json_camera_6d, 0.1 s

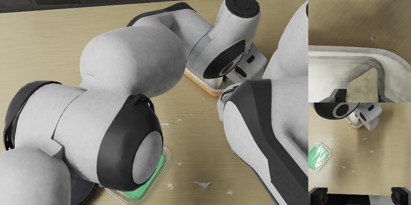R 202 23 699, 1 42 91, 99 -12 5, 78. L 172 -74 1055, 0 41 91, 73 62 -28, 24. Camera 962, 0 -41 -91
{"right": {"position": [0.202, 0.023, 0.699], "rotation": [-0.133, -0.897, 0.421, 0.991, -0.124, 0.049], "gripper": 0.078}, "left": {"position": [0.172, -0.074, 1.055], "rotation": [0.683, -0.665, 0.302, 0.730, 0.623, -0.280], "gripper": 0.024}}

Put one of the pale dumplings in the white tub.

{"right": {"position": [0.202, 0.023, 0.699], "rotation": [-0.133, -0.897, 0.421, 0.991, -0.124, 0.049], "gripper": 0.078}, "left": {"position": [0.171, -0.073, 1.065], "rotation": [0.688, -0.661, 0.300, 0.726, 0.628, -0.282], "gripper": 0.038}}
